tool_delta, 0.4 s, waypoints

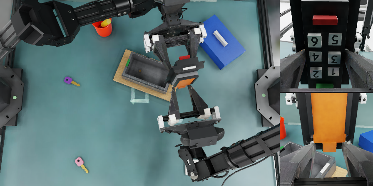R 104 619 143, -17 3 99, 99 -1 17, 34. L 97 571 188, 19 -3 -98, -98 -2 -19, 48. Camera 769, -1 98 21, 100 1 0

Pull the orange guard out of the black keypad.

R498501502499499499499 L500500500500500500456
